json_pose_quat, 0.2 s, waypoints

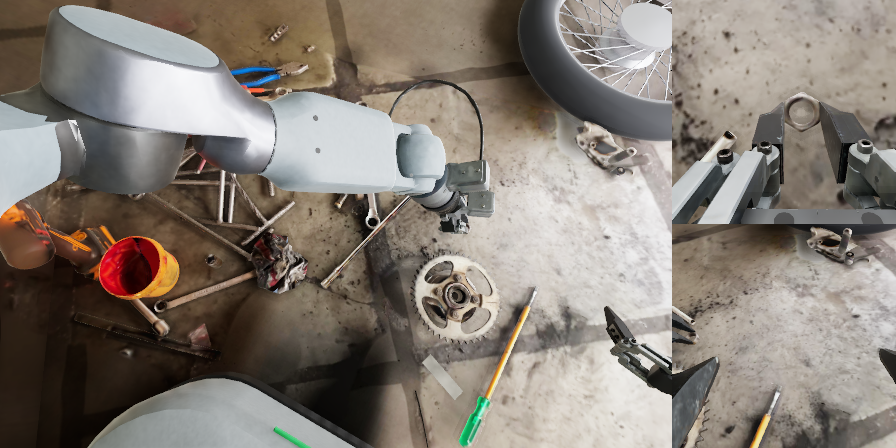R 408 -318 216, 78 23 -59, 28 -96 -1, 101. L 502 -88 31, 18 -54 -82, -95 -31 0, 23. Camera 192 64 704, 27 14 -95, 45 -89 0
{"right": {"position": [0.408, -0.318, 0.216], "rotation": [0.069, -0.882, -0.124, -0.450], "gripper": 0.101}, "left": {"position": [0.502, -0.088, 0.031], "rotation": [0.177, 0.773, -0.559, 0.243], "gripper": 0.023}}

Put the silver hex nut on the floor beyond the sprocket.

{"left": {"position": [0.503, -0.089, 0.024], "rotation": [0.175, 0.770, -0.564, 0.241], "gripper": 0.000}}
